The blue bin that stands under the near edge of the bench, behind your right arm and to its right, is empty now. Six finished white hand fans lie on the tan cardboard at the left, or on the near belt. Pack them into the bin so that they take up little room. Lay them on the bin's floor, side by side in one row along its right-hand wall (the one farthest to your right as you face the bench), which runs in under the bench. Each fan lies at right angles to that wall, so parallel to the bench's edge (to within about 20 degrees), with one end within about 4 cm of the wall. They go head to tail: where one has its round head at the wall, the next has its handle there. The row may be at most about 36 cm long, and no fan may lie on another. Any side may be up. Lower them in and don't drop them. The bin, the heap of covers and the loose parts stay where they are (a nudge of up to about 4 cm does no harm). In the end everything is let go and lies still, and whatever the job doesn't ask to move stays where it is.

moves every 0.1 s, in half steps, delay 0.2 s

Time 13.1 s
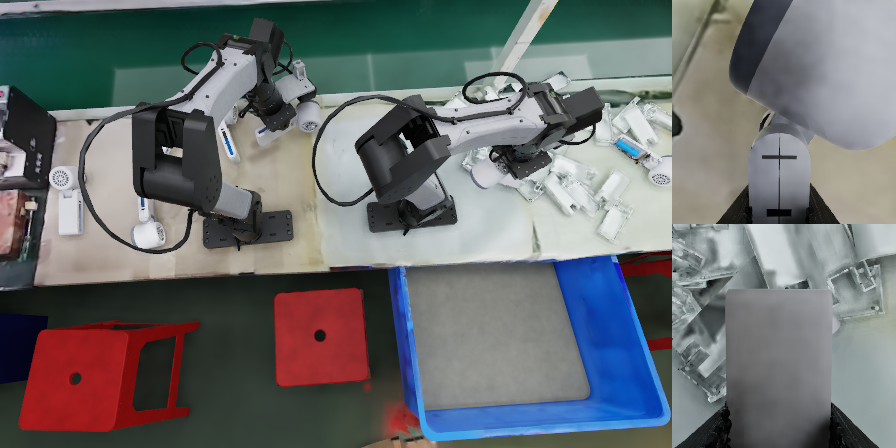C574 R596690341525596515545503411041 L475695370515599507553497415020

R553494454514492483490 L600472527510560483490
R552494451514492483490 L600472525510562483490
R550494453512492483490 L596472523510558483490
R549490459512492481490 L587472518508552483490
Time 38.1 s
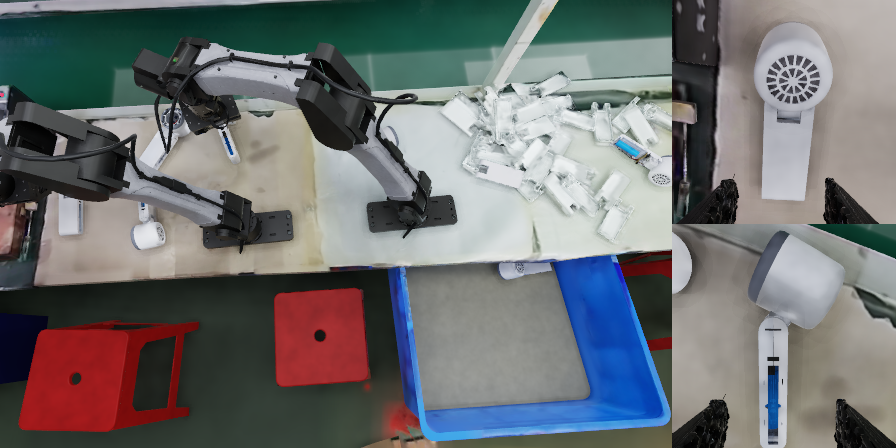C574 R438694369492596528592496539053 L350687327497597525599499515043

R484550516501500508500
R489542513501500508500
R492540513
R495538511
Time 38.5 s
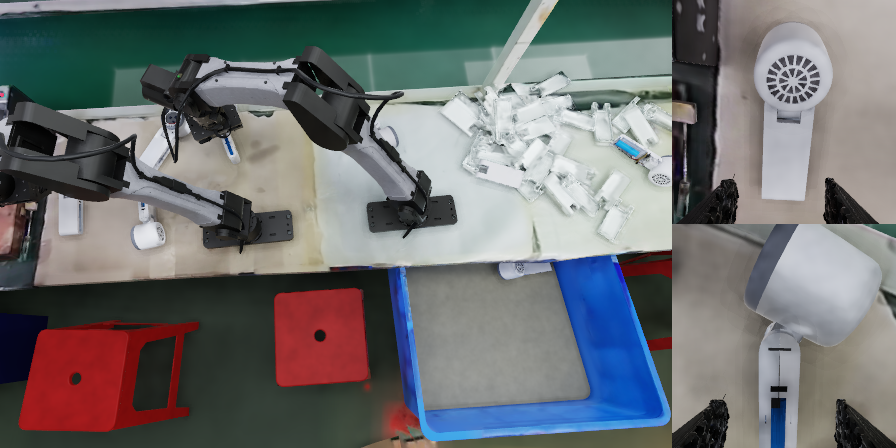C574 R436702370491595528591497540053 L350687327497597525599499515043

R497536512
R499536512
R501536510
R501534512
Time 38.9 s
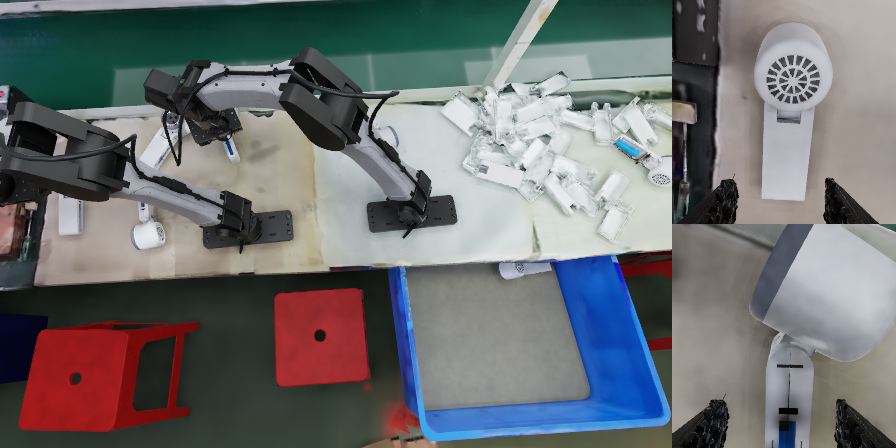C574 R435705370490595529591498541053 L350687327497597525599499515043

R503528510
R505522511
R505518509
R505518509
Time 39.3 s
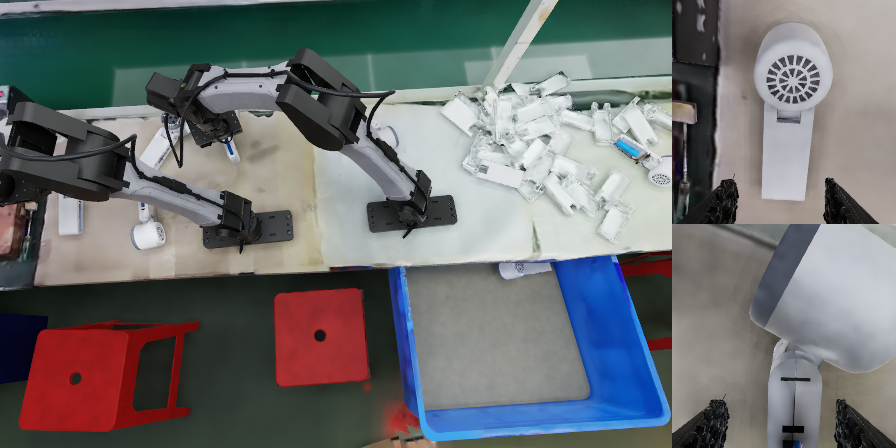C574 R434707371489595529591498541053 L350687327497597525599499515043

R507518509
R507518509
R505514507
R500506504
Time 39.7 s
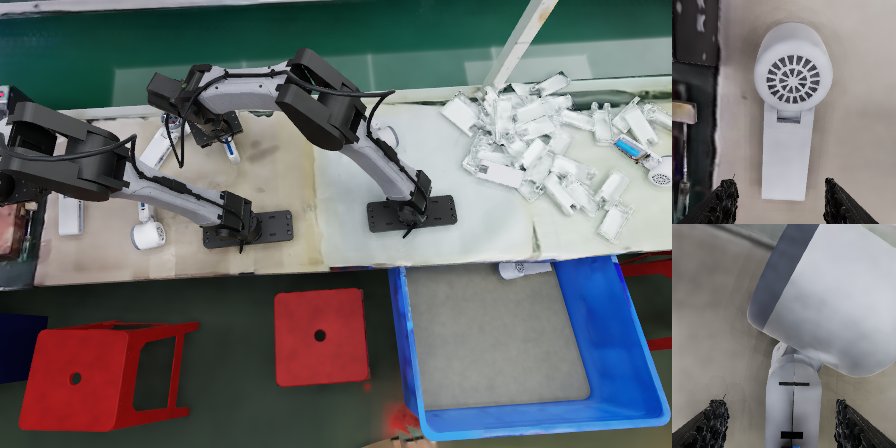C574 R435708371490595529592498540053 L350687327497597525599499515043

R496502498
R496502496
R501502494
R499502494
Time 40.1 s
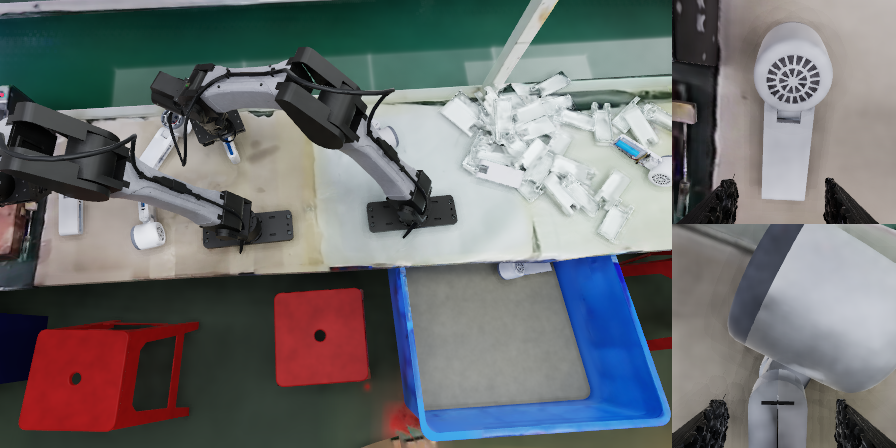C574 R435709372489595529592498539053 L350687327497597525599499515043

R501502494
R498500496
hold
hold
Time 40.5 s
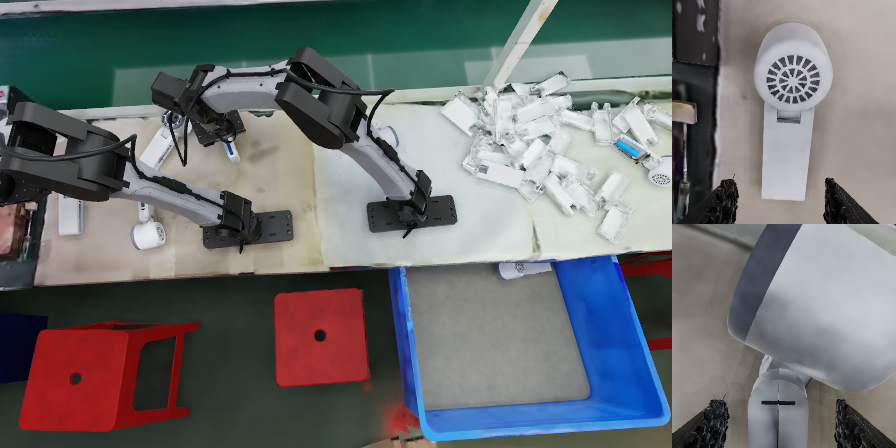C574 R435709372489595529592499539053 L350687327497597525599499515043

hold
hold
R500500500500500500460
R500500500500500500460
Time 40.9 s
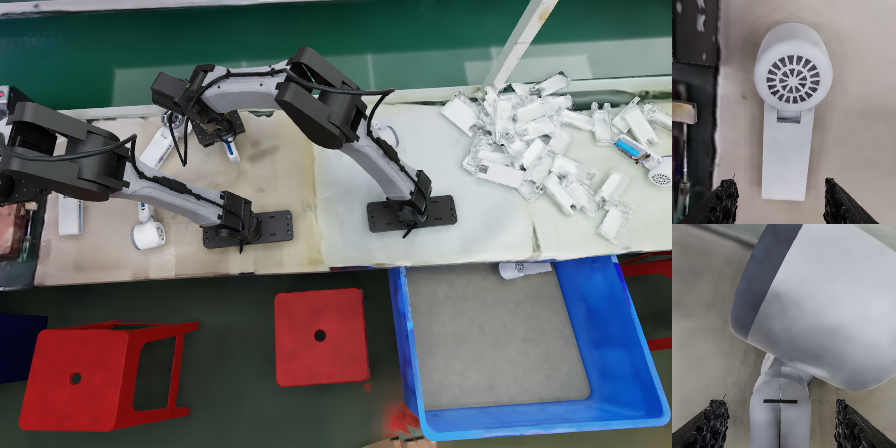C574 R435709372489595528592499540053 L350687327497597525599499515043

R500500500500500500465
R500500500500500500480
R500498500500500500481
R500500500500500500481
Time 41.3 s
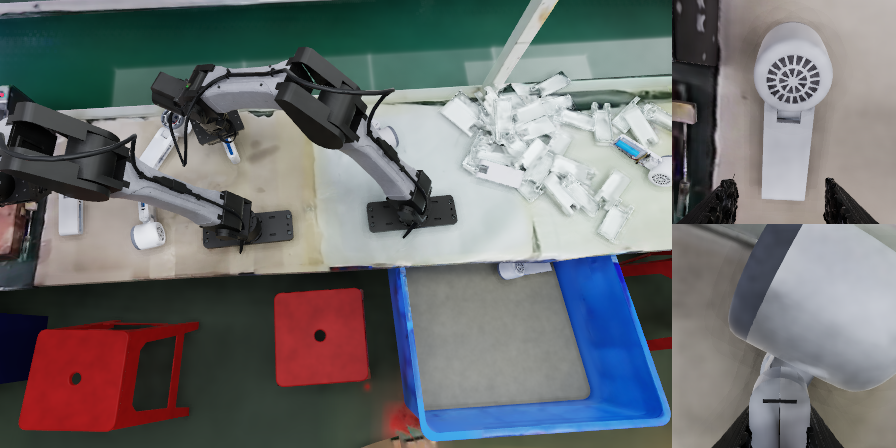C574 R435709372489595528592499540020 L350687327497597525599499515043

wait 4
R502470500
R504440500
R528402501500504500490
R552368506502510502490
R580376509504514504490
R593384512505518509490
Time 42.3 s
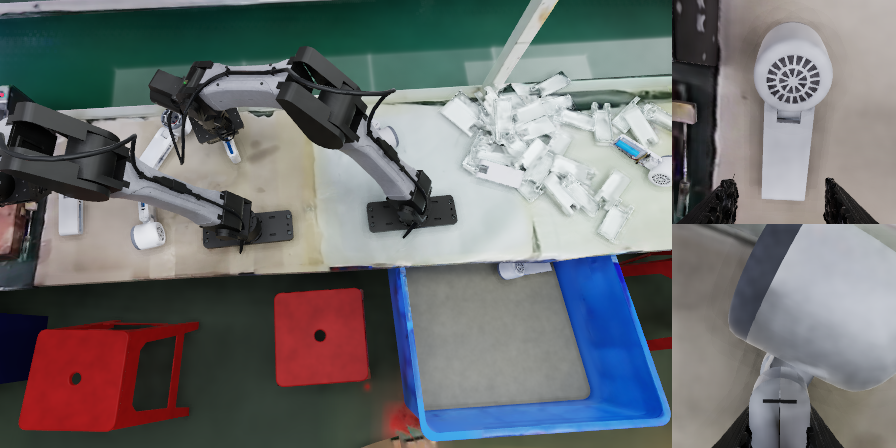C574 R438706371493596526592496539020 L350687327497597525599499515043

R601412511505520509490
R602442509506522505490
R600460509506522505490
R595462511507524507490
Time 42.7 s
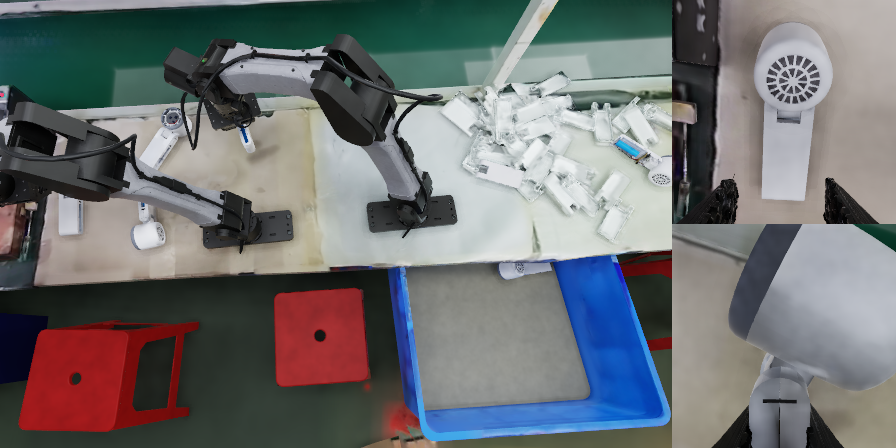C574 R452695372493596527594497533020 L350687327497597525599499515043

R591454516509524511490
R584450522513524513490
R582452521512524515490
R584458522513524513490
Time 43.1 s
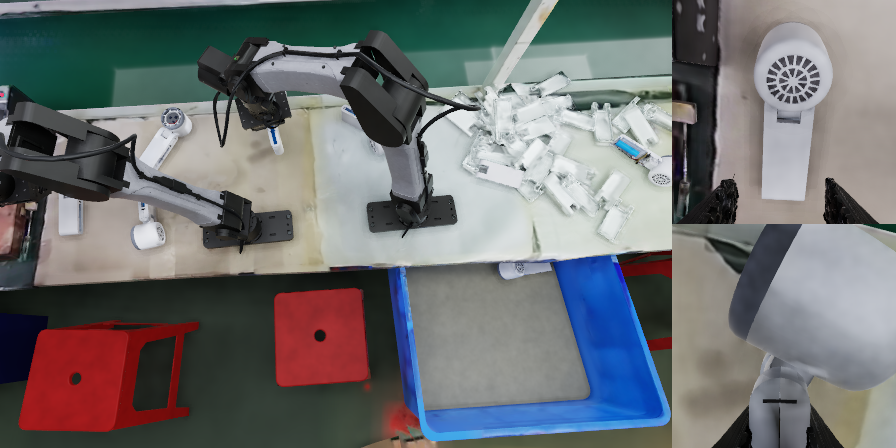C574 R469695372499597526597494525020 L350687327497597525599499515043

R584460522513524511490
R584462520513522511490
R585464518515522512490
R587466518515522510490
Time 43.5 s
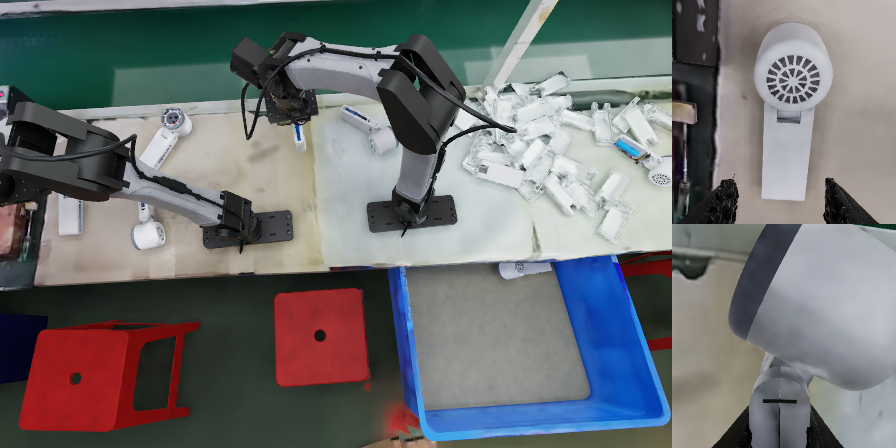C574 R483693373500596526599495515020 L350687327497597525599499515043

R587466518515520510490
R586468520513520508490
R591470518513518506490
R589472516511516505490
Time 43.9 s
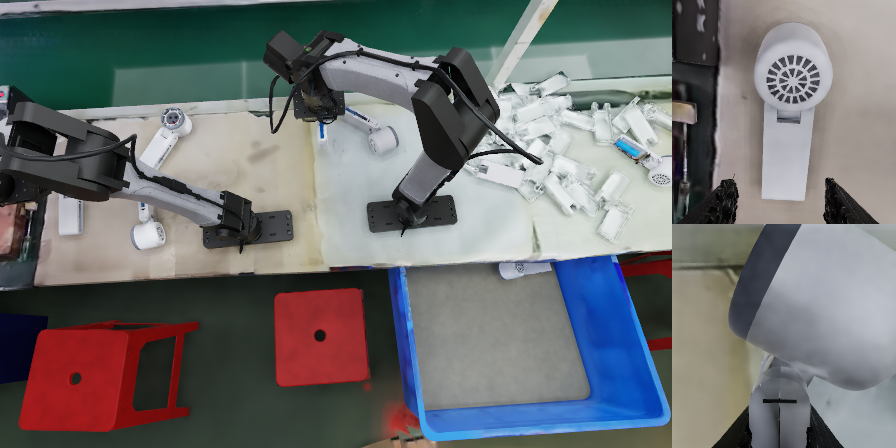C574 R497692374502596528600497503020 L350687327497597525599499515043

R591474512512514503490
R591476510510512503490
R592478506510512503490
R592480502508510503490
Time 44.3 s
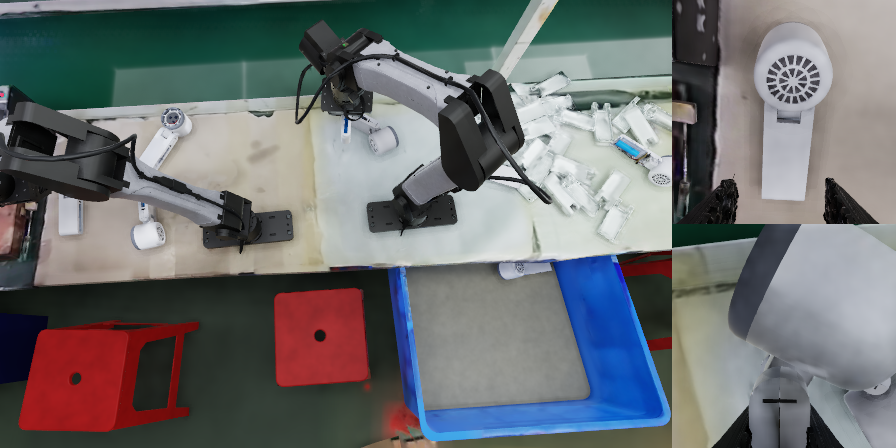C574 R512690377504595530600499492020 L350687327497597525599499515043

R591482500506510501490
R589482500506510501490
R589484498506508501490
R589484496506508501490
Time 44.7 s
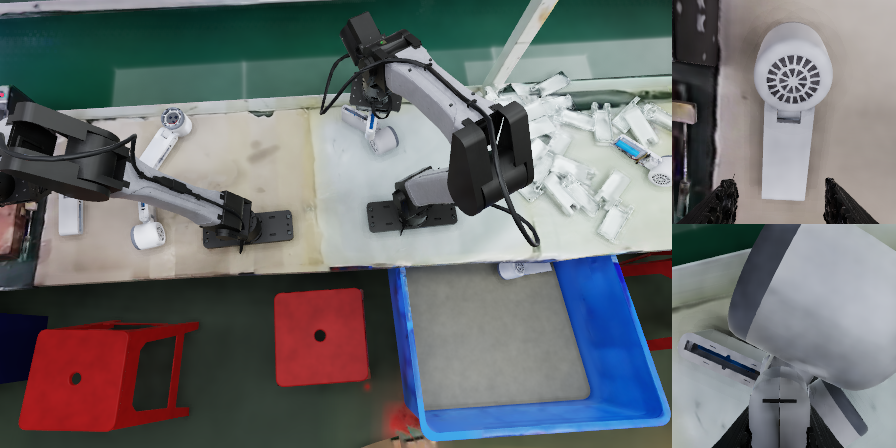C574 R527689378506595531598500481020 L349687327497597525599499515043

R587484496506506501490
R583484493506506501490
R582484489506506501490
R582484487506506501490
